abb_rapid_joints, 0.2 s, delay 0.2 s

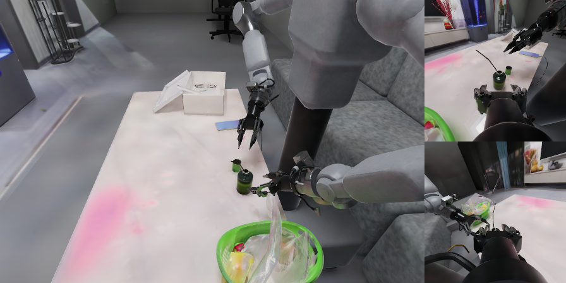R joints -16 35 -90 116 50 17 19, 227 39 172, 36 82 -45, 82 -50 -26, 41. L joints 68 -19 43 -110 -28 -15 -14, 195 140 87, 50 -62 -61, -78 -63 0, 87. Camera 396 708 713, -6 -79 -61, -100 7 0
T_ROB_R: MoveAbsJ [-16.3,35.3,-90.0,116.2,50.5,17.5,19.2], vmax, fine, tool0;
T_ROB_R: g_MoveTo 40.8;
T_ROB_L: MoveAbsJ [67.8,-19.2,42.8,-109.8,-28.0,-14.8,-14.2], vmax, fine, tool0;
T_ROB_L: g_MoveTo 86.9;

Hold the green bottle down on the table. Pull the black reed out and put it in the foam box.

T_ROB_R: MoveAbsJ [-17.2,38.6,-89.4,114.5,50.5,17.3,20.5], vmax, fine, tool0;
T_ROB_R: g_MoveTo 39.8;
T_ROB_L: g_MoveTo 87.8;
